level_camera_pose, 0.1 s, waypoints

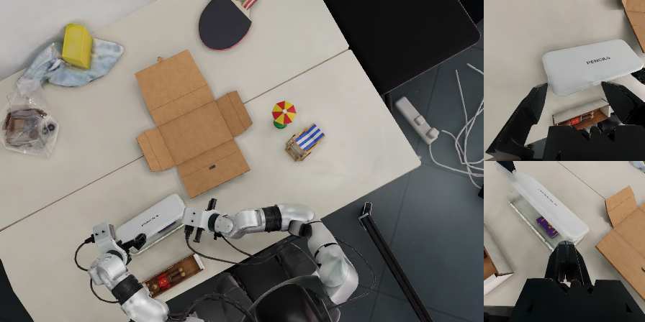R -151 1291 26, -76 63 18, 22 -1 97, 0. L -300 1264 -46, 16 92 36, 88 -30 37, 82. Camera 1354, 0 99 14, 100 0 0
R462823257424563518522499597000 L425816238516592536588470537082

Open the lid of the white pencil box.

R462822257424563517523501597000
